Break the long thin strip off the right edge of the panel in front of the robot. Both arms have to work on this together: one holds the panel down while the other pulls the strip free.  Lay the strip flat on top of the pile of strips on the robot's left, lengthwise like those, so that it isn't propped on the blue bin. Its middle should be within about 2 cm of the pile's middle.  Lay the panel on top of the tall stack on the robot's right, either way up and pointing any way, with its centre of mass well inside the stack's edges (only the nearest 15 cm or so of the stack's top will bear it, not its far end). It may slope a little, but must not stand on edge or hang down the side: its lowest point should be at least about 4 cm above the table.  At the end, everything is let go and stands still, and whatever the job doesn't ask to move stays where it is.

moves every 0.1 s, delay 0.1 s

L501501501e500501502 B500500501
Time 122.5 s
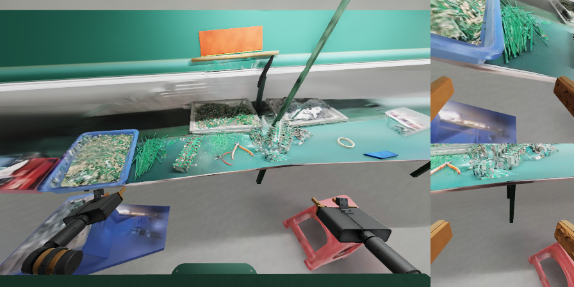C543 R604632315499545589600505499072e610628179 L394645333502547588595472513072e401640199 E500543

R500497500 L507504504498500498500e501504509
R500497500 L513505509496501497500e502507519
L518505515495502496500e503510529
L523504520493502496500e505512538
L528502522492503496500e506511545
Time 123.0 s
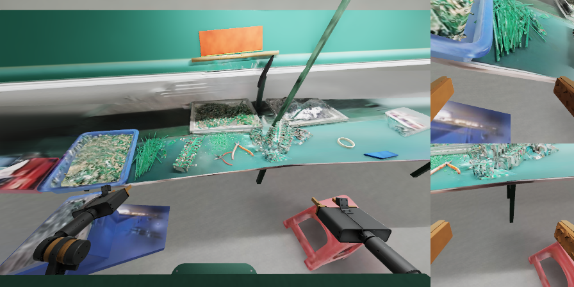C543 R604632315499545589600505499072e610628179 L401647339505554584594470514072e403643210 E500543

L532498524493503497500e507509549
L534494525492503498500e508507554
L535489524491504498500e508503560
L533483523492504500500e508499563
L531478520492504502500e509494563
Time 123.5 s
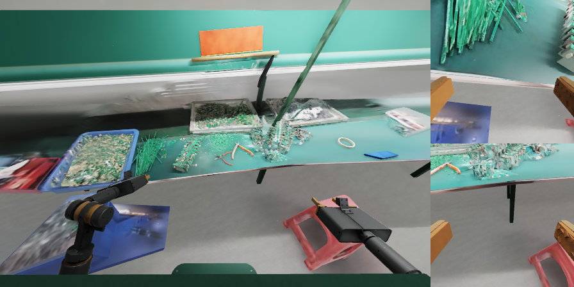C543 R604632315499545589600505499072e610628179 L419644351512567573594469513072e408645239 E500543

L528474517492503504500e509489564
L523470514493502505500e509484562
L519467510493501506500e509480559
L514466507494500507500e508477554
L510465505496500507500e507476548
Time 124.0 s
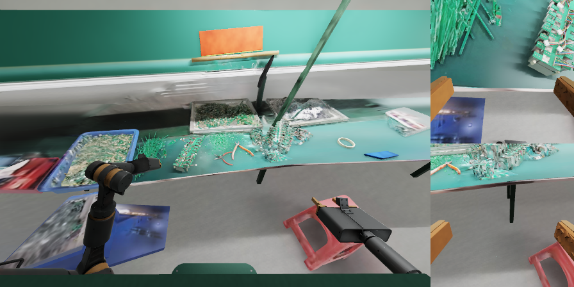C543 R604632315499545589600505499072e610628179 L431627357505579561598483514072e413636272 E500543

L507467503497499507500e506476541
L503471500497498507500e506477535
L501476498498498506500e505481527
L501482498499498504500e503486518
L500490499e502491511
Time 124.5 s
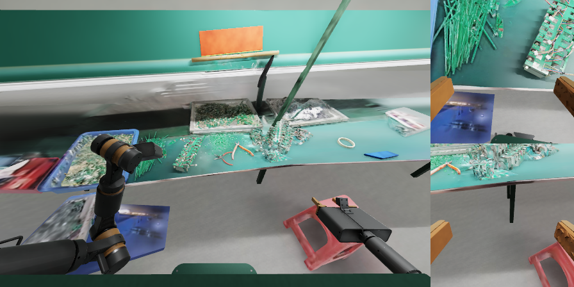C543 R604632315499545589600505499072e610628179 L433615357495581558598494517072e416627287 E500543

L500497499e500497504
hold
L499502498
L499502498
L500502499
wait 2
B500505494
B500510489
B499514484
B499517482
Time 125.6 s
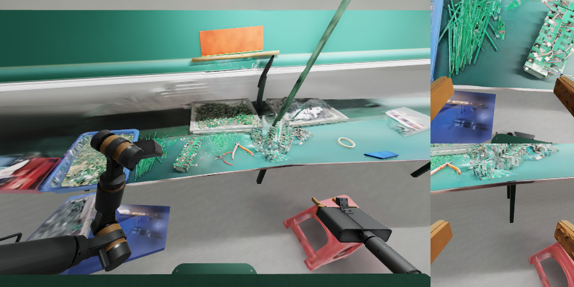C543 R603632314499545589600505498072e608628178 L433614357495581558598494517072e416626290 E500543

B499518480
B499518480
B499518480
B499518479
B499518479
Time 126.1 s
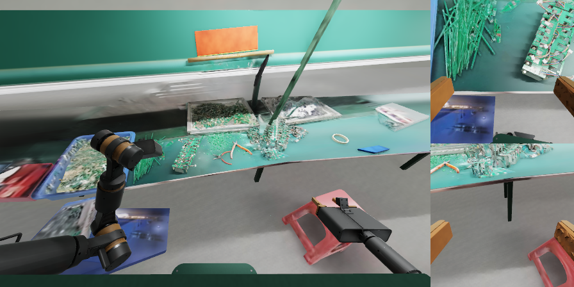C543 R604633314499545589600505499072e610629177 L433616356495581558598494517072e417627289 E500543

B499518479
B500518479
B500518480
B500518480
B500519480
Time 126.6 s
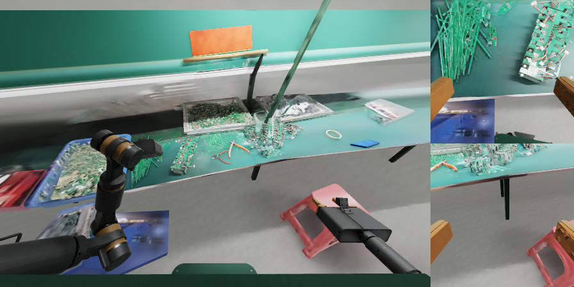C543 R602634314499545589600505499072e608630177 L431617356495581558598494517072e415628288 E500543

B500519479
B501519479
B501519479
B501518479
B501518480
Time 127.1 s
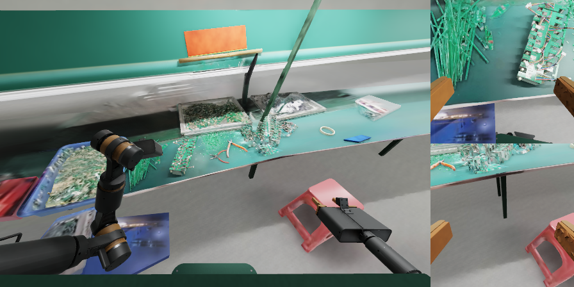C543 R602635315498545589600505500072e610631179 L431617355494581558598494519072e415628287 E500543

B500518480
B500518480
B500518479
B501518479
B501518479
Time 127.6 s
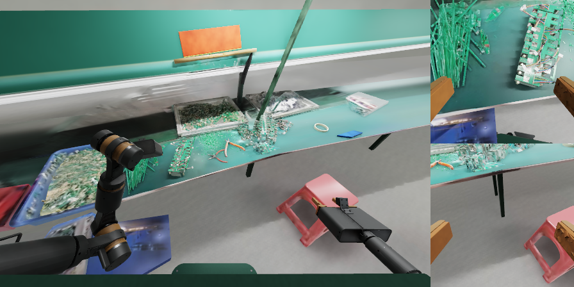C543 R603633317499545589600505499072e609629181 L432615360495581558598494517072e416627292 E500543

B501519479
B501519480
B500519480
B500519479
B500518479
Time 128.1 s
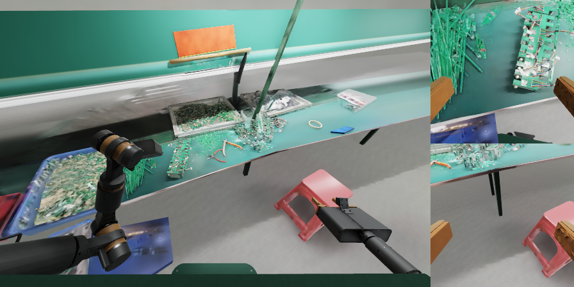C543 R602635313499545589600505498072e608631176 L432617356495581558598494517072e415628288 E500543

B501518479
B501518479
B501518480
B500519480
B500519480
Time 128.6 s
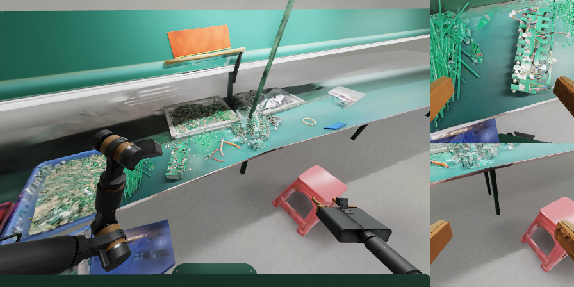C543 R604632316498545589600505500072e612628180 L433614356494581558598494519072e418626289 E500543

B500519479
B500519479
B501518479
B501518479
B501518479
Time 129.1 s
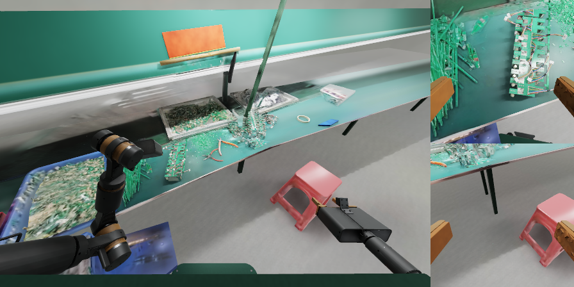C543 R601636311497545589600505501072e609632175 L429618350494581558598494519072e414629282 E500543

B500518480
B500519480
B500519480
B500519479
B500519479
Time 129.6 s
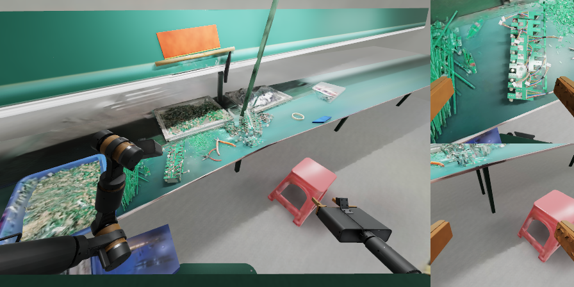C543 R599637316498545589600505499072e606633180 L428619358494581558598494518072e412631290 E500543

B500518479
B500518479
B501518480
B501519480
B501519480
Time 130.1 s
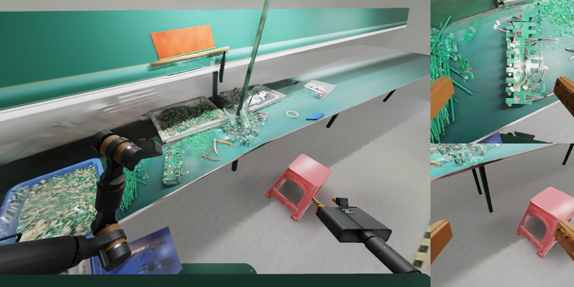C543 R602634316498545589600505500072e610630180 L431616357494581558598494519072e416627289 E500543

B500519479
B500519479
B500518479
B500518479
B500518480
